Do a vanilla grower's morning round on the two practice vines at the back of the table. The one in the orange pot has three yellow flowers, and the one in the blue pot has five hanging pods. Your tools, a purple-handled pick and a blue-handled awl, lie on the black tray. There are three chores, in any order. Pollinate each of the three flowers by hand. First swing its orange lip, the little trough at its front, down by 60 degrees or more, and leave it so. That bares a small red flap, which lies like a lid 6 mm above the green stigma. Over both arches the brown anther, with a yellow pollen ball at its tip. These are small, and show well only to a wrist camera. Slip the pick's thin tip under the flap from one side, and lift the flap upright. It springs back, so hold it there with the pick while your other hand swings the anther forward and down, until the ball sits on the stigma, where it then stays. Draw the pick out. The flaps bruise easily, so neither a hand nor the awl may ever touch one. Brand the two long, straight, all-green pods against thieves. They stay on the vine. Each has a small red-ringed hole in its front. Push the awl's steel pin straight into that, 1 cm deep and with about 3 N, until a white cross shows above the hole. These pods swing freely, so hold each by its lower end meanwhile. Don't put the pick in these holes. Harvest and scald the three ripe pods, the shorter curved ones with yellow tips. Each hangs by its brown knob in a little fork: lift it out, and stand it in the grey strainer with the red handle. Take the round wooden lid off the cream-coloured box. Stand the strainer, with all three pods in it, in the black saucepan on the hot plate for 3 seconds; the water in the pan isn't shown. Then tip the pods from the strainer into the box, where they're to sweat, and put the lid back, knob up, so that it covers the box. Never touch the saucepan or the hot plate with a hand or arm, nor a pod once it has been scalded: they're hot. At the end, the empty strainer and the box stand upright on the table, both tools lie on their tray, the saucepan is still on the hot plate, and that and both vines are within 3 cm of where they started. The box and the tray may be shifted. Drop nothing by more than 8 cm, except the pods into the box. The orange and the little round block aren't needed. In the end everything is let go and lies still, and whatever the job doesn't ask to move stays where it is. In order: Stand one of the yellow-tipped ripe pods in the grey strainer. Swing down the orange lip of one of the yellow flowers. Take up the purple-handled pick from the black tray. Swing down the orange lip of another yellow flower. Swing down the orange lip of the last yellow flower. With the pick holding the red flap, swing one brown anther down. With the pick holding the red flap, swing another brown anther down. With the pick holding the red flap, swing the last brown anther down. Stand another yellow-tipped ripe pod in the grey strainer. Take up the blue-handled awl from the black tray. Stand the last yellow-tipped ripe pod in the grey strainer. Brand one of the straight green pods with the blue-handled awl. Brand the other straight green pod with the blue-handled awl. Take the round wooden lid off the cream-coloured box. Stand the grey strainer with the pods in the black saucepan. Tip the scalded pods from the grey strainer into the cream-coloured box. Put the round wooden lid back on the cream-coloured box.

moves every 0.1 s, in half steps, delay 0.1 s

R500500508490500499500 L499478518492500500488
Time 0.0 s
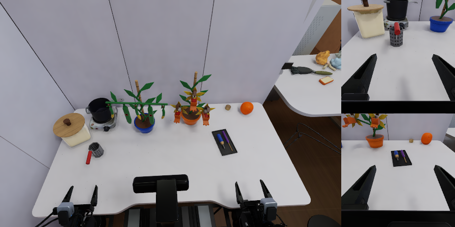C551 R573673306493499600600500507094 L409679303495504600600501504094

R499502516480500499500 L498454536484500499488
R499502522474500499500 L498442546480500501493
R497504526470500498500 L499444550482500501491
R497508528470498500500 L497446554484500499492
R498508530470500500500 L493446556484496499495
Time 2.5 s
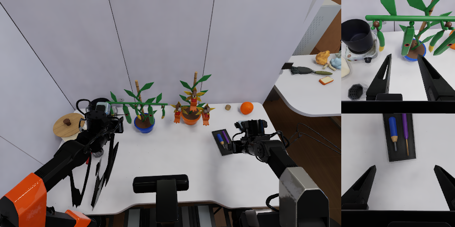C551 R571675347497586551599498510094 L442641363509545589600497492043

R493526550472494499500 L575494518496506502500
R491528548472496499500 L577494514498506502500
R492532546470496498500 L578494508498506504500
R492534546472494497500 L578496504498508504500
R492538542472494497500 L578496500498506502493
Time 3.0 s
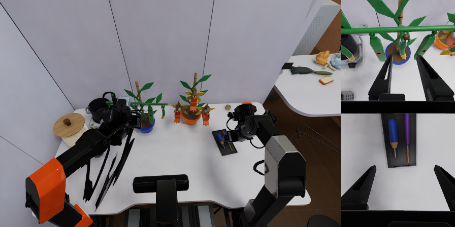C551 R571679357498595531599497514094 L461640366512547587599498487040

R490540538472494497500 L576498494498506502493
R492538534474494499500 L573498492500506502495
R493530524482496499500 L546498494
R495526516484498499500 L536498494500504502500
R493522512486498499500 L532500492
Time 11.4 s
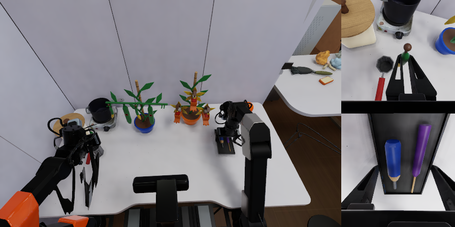C551 R568701366501600499600499491084 L409660352488557581596487524012

R500496502502526502490 L470522504498494498490
R500494502502522502490 L476516505
R500494502502518500490 L480514505500496500490
R502494502502514500490 L484514505
R502494502502512500490 L486512503498498498490
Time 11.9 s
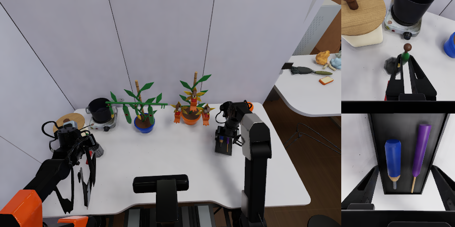C551 R568701366500600498596499473084 L404663352485557580595486528012

R502494502502548500490 L492508504
R502494502502584500490 L496504504
R502494502502594500490
R500494502502594500490
R500494500502592500490
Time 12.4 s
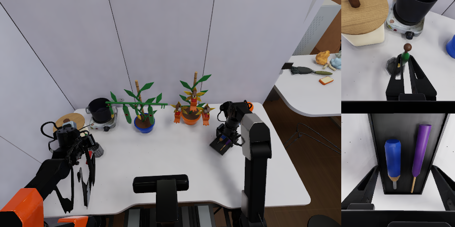C551 R568701366500600498557498418084 L403664353485558580595485528012

R500494502502592500490
R500494502502592500490
R500496502502592500490
R500496502502592500490
R500494502502592500490
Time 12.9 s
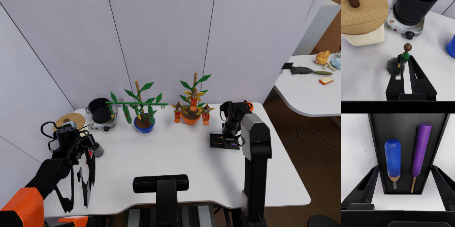C551 R568702367500600498473499404084 L403665353485558580595485528012

R500494502502594500490
R500494502502592500490
R502494502502572500490
R502494502502552500490
R502500502502526500490
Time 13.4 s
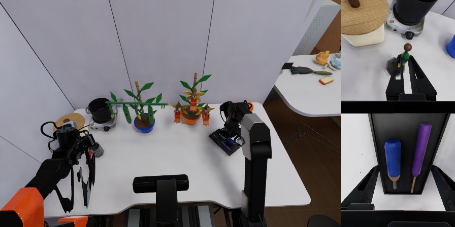C551 R568702367500600498418499443084 L403664353485558580595485528012

R502506502502506500490
R502508500
hold
hold
hold
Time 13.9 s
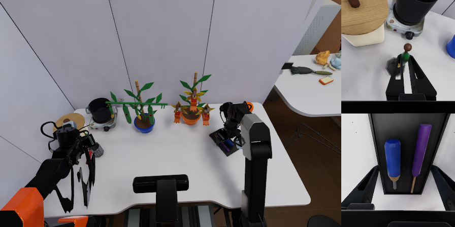C551 R568703367500600499414500449084 L403664353485558580595485528011

hold
L500524498
L500544498
L498552496
L498544496
L500534498
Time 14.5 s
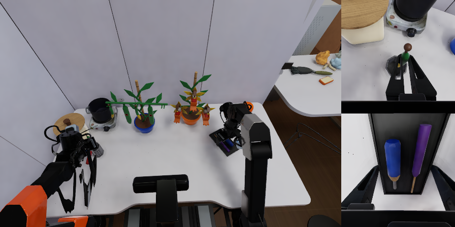C551 R568703367500600499414500449084 L402671353485558580595485528011

L500532498
L500524498
L500520496
L500516498
L500518498
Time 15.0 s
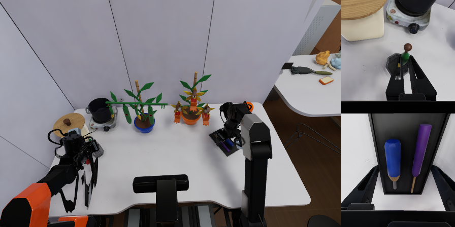C551 R568703367500600499414500449084 L402676353485558580595485528011

L500520498
L500520498
L500516498
L500508498
hold
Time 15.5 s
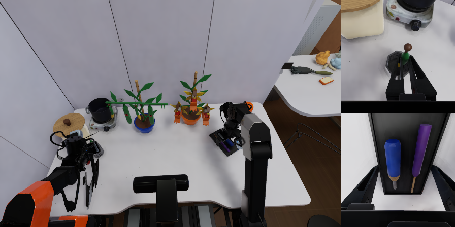C551 R568703367500600499414500449084 L402680353485558580595485528011

L500502498500498500515
L500502498500498500515
L500502498500500502512
hold
hold
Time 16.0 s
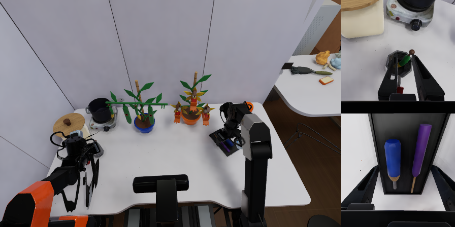C551 R568703367500600499414500449084 L402680353485558580595485528025

hold
hold
hold
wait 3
R500500500500500500514 L504470494
R500500500500500500511 L509440490
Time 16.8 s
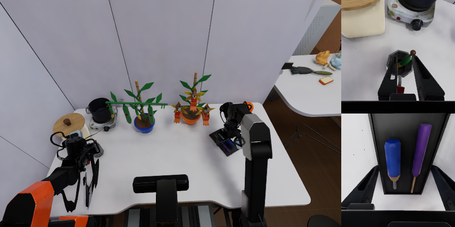C551 R568703367500600499414500449086 L402680352484560578595487529025

R500500500500500498508 L511414491506502500500
L508436496508502498500
R498504500 L520448493508506500500
R498504502 L537446488508512500500
L545430486512514501500
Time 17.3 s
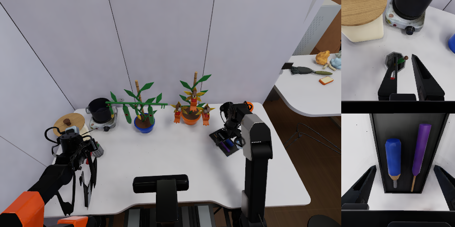C551 R568702367500600500414500449093 L405667350486557581596486526025

L530446492510510501500
R498462498 L548450495512514501500
R500422498 L571446492516518503500
R500436506504488500500 L586454499518522501500
R500472508504476502500 L584468506516520501500
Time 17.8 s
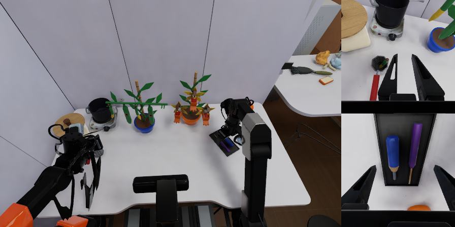C551 R567692367501600501416501446093 L420653348497546589598485511025

R502500500500476500500 L574486510512516501500
R502502500500478500500 L575500514510516501493
R500500500500476500500 L577508516510516503493
R500500500500476500500 L579516518510516503500
R500500500500486502500 L553514511506512502500
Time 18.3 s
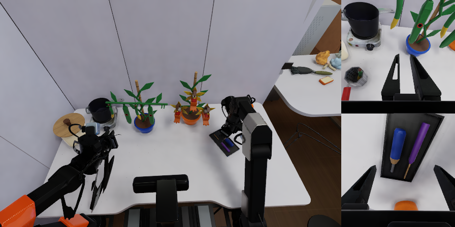C551 R567692367501600500430501429093 L438651352507536593599485498019

R502500500500484502500 L553514511506512502500
R502500500500478500500 L563510515510512503500
R502500500500478500500 L577512518510514503500
R500500500500486500500 L553516511504510502500
R500500500500484500500 L553514511506512502492
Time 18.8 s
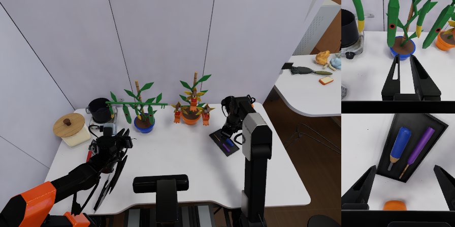C551 R567692367501600500442500419093 L452654355516530594598487488019

R500500500500478500500 L563510515510514503492
R502500500500476500500 L577514520510514503495
R502500500500484502500 L553516513506510502500
R500500500500484502500 L553512511506510502500
R500500500500480500500 L563510513510512503500
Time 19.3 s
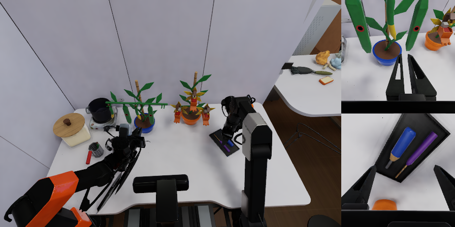C551 R567692367501600500456500410093 L464656358523523594597490479011

R502500498500478500500 L577514518512516503500
R502500498498484500500 L553512515506510502500
R500500500498484500500 L555508513506510500495
R500500500500478500500 L567502516512514501495
R500502500500476500500 L581506518512516501500
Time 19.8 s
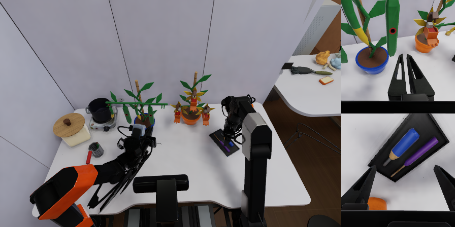C551 R567692367501600500475500403093 L479657362532515593595494468004

R502500500500486500500 L555512513506512500500
R502500500500484500500 L557506513508512500496
R502500500500478502500 L565502516512512501500
R500500500500476502500 L581506518512516501500
R500500500500486500500 L557510513506512502500
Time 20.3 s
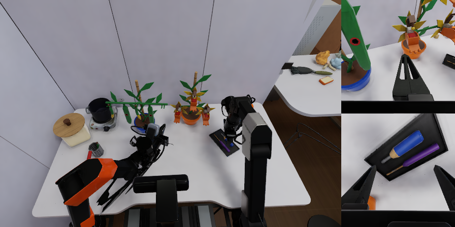C551 R567693367501600500494500400093 L495660366542508591591499458000

R502500500500480500500 L526502505504506500500
R502500500500466500500 L508494500
R500500500500462500500 L506492498
R500500500500462500500 L504498498
R500500500500462500500 L504496498
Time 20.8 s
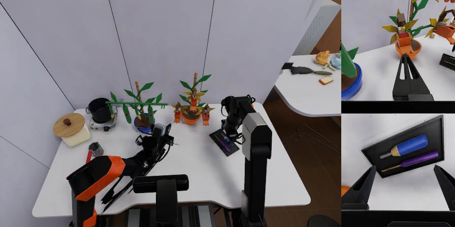C551 R568693367501600500522500402093 L498661367543507590590500457000

R502500500500464500500 L504496498
R502500500500464500500 L504498500
R502500500500462500500
R500500498500462500500
R500500498500462500500
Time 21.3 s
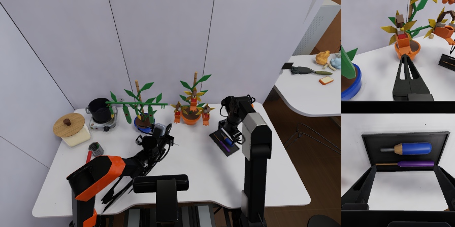C551 R568693367501600500554500416093 L498661367544507590590500456000

R502500500500462500500
R502500500500464500500
R502500500500464500500
R502498500500462500500
R500498500500462500500
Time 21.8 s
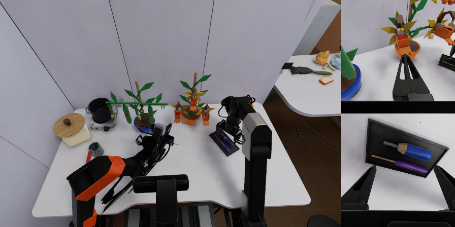C551 R568693367501600500580499440093 L498661367544507590590500456000

R500498500500462500500
R502500500500462500500
R502500500500464500500
R502500500500464500500
R502500500500462500500
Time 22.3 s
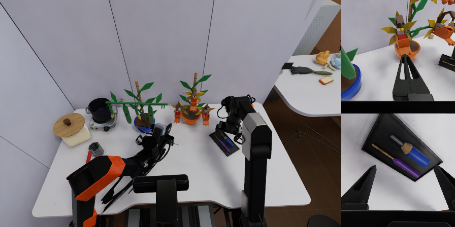C551 R568692367500600500596500471093 L498661367544507590590500456000

R502500500500462500500
R502500500500464500500
R502500500500464500500
R502500500500462500500
R502498494514472503492
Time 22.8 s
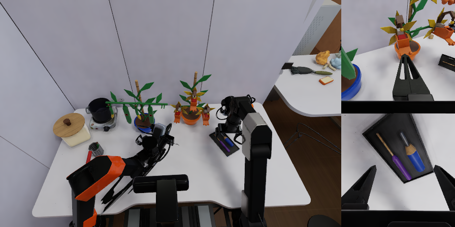C551 R568692367500600500600500502093 L498661367544507590590500456000

R505498488528484507492
R505488476535488512486
R507478474539486512490
R507476474541486512485
R507480474539488512489
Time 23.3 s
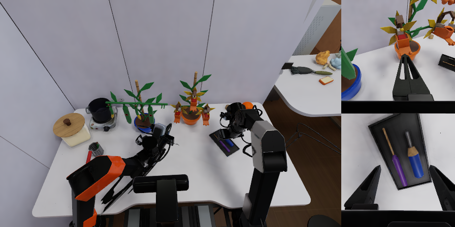C551 R568694365490596525598504521073 L498661367544507590590500456000

R507482476539488512485
R505482476539488512490
R507484476539488512486
R507486476539486512490
R509488476537488512485
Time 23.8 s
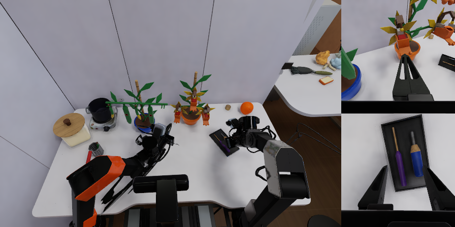C551 R568692361477584550594506534053 L498661367544507590590500456000

R507490476537488512489
R507490478536490510485
R509492478532490508490
R507494482522492505495
R507498484522494507490
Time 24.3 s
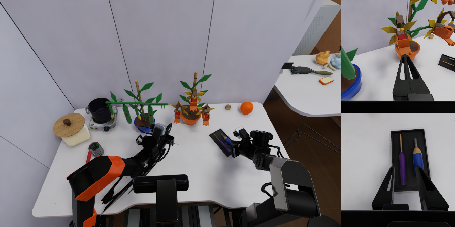C551 R569690357463564568589503546032 L498661367544507590590500456000

R505496486528490509490
R507500484522492507494
R509504490510498503500
R504504496
hold
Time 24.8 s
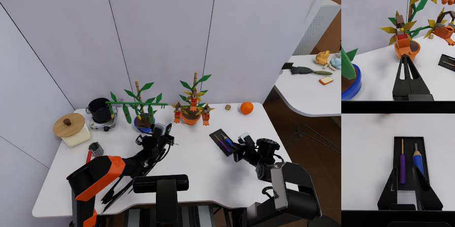C551 R570689355456550575586499551022 L498661367544507590590500456000

hold
hold
R494522508500502502500 L515504525
R487542519 L531508550
R485548515 L529514548
R487550509492500500500 L520524541
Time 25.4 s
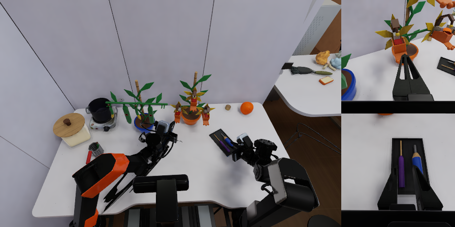C551 R568693358457549576587499550022 L503662372545506589589499455000

R489548509 L518528537
R492544506 L513534525
R494544500 L507546514
R498530498 L505550510
R498516496 L505554512
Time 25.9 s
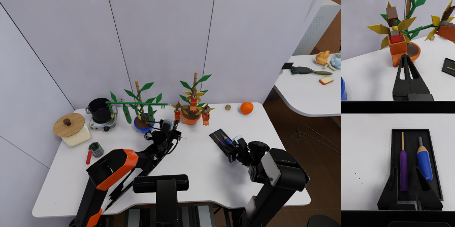C551 R567701359457550575587499550022 L507667377545504589589499455000

R498506498498500502478 L507560518
R500500500500500500478 L509560523
R500502500500500500490 L508550528
R500500500500500500490 L508540532
R502476494500500500490 L508530532
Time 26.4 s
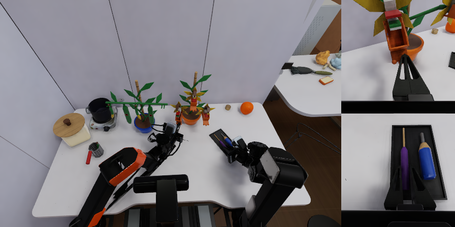C551 R567701359457550575587500549011 L510679382545506589589499455000

R505450490 L506528532
R507428490 L503518522
R508412496510500499490 L497512512
R506434500510500499490 L483506477
R504462502508500498490 L469504450
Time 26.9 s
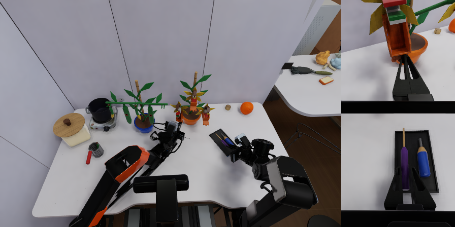C551 R568693356457552573587502549011 L511681385545506589589499455000

R502484502 L463502436
R502492502 L475478435
R502492502 L483464437498498500500
R502494502 L492470460
R502496502 L507460480
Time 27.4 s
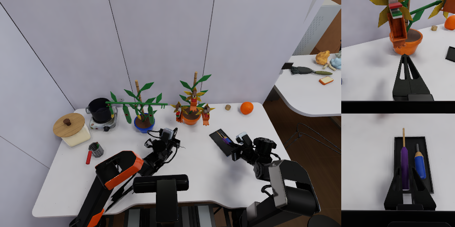C551 R568690357457551574587501549011 L505675371545505589589499455000

L516452493498496502500
L522434493
L527414489
L526420491500496498500
L526428493
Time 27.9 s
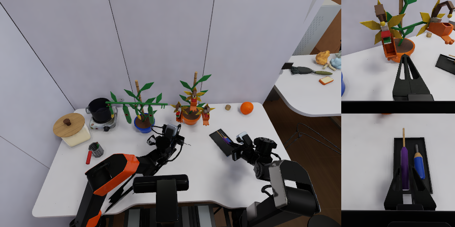C551 R568689357457551575587501550012 L510665370543508590590500457000

L526424491
L524426493502496498500
L522430493
L516454495
L510462497
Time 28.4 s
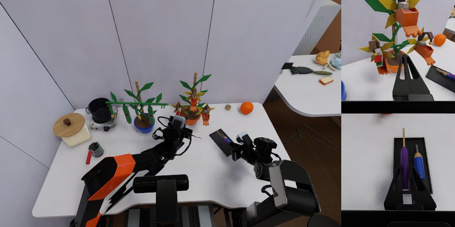C551 R568689357457551575587501550012 L516648368541507591591500459000

L510468499
L510466497500496498500
L508472496
L508480498
L508488500
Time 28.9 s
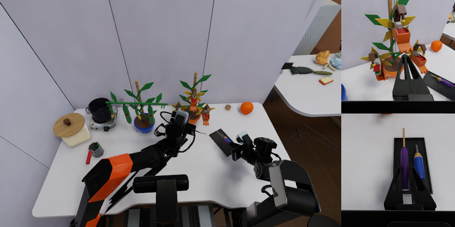C551 R568689357457551575587501550012 L518640367540506591592499460000

L506488500
L506488498
L504488498
L504490500
L502496500
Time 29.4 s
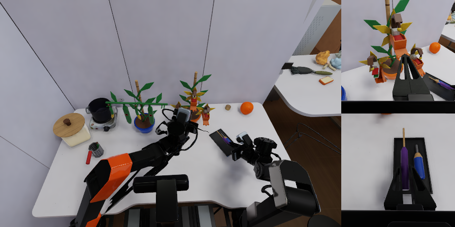C551 R568689357457551575587501550012 L520637367540506591592499460000

hold
L500504500
L498504502
L498504502
hold
hold
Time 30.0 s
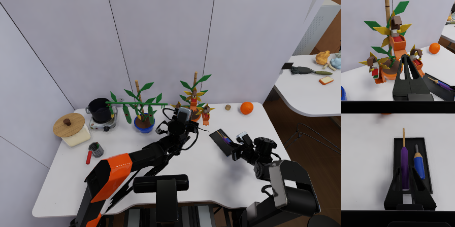C551 R568689357457551575587501550012 L520636367540507592592499460000

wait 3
L513506527
L523508555
L521510549
L506522530
L503528512
L501536510
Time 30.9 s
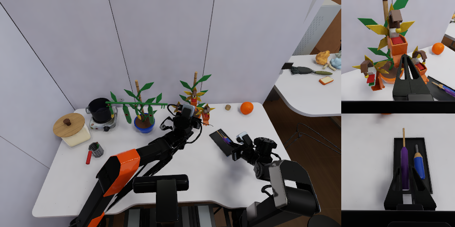C551 R568689357457551575587501550012 L524641374539506592592499461000

L499548510
L499554518
L501558524
L502554532
L502548534
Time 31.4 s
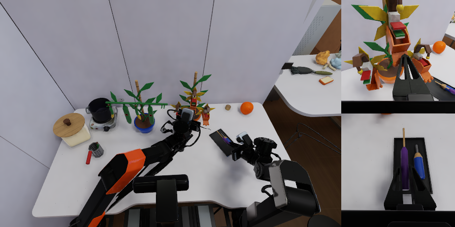C551 R568689357457551575587501550012 L524649377540506592592498460000

L500538536
L500528538
L500518538
L502514538
L501510524
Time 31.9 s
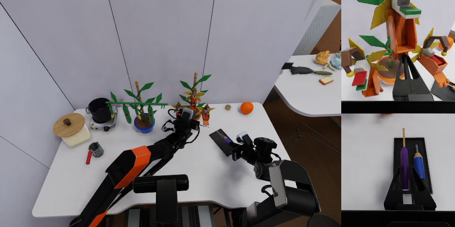C551 R568689357457551575587501550012 L525657385540507592592499460000

L497504512
L485496477
L475492449
L468490430
L483488447
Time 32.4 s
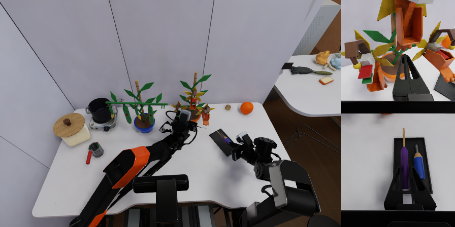C551 R568689357457551575587501550012 L521659380539507592592499461000

L509500448500506500500
L529508443500510500500
L529510453500510502500
L544510468500512500500
L557506479502514498500
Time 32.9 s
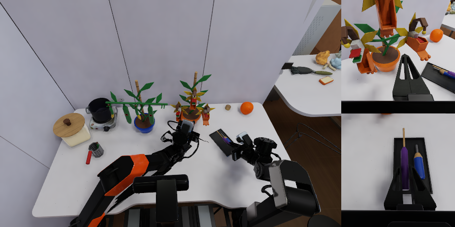C551 R568689357457551575587501550012 L526660369545508589589500455000

L571512478502516500500
L553512481500512500500
L548508509500508500500
L552504537500508500500
L540500536
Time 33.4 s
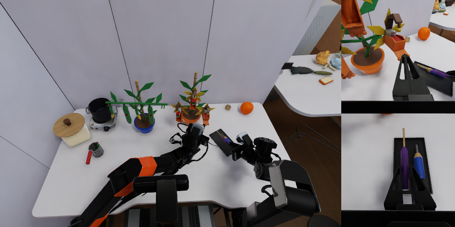C551 R568689357457551575587501550012 L539662368552508585585499448000

L515520527
L505532516
L499538514
L493548514
L489558519
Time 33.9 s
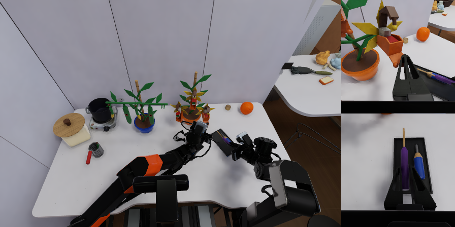C551 R568689357457551575587501550012 L542669373553506584585498447000

L489560525
R502486504510488495490 L486556535
R505470510519478491490 L488550539
R511462515521476489490 L488540539
R513464517519476489490 L490530540
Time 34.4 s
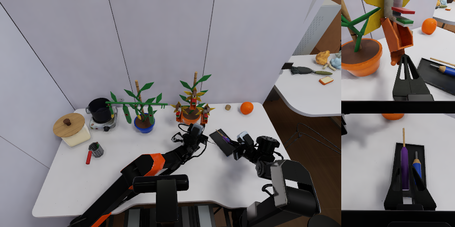C551 R568684358450545574579490561012 L540681379554508584584499446000

R511464517519476491490 L493512526
R513466517519476491490 L495498514
R511468515519476491490 L481490479
R511472515517480491490 L466488454
R509480513510486495490 L465492450
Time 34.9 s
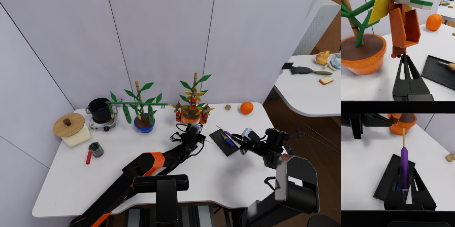C551 R570676361437538568562471573012 L536683379553508585585499447000

R507478512510482495490 L473480446504500498500
R505472514515478491490 L471474442
R499474518514482493490 L486452457506498496500
R493480518510486495490 L503434476510496495500
R489488513506488496490 L511436491510496495500
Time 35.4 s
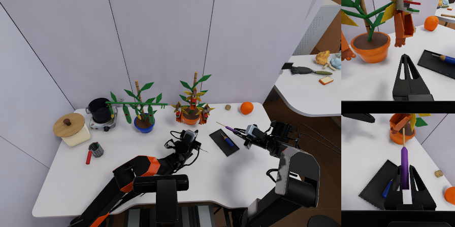C551 R571669364430535562548458577012 L532676369551504586586500449000

R481492513502494498490 L510446495508498494500
R477498513 L510456497506498496500
R477500509 L508464496506498496500
R480500505 L508468496504498496500
R484502505 L506472498
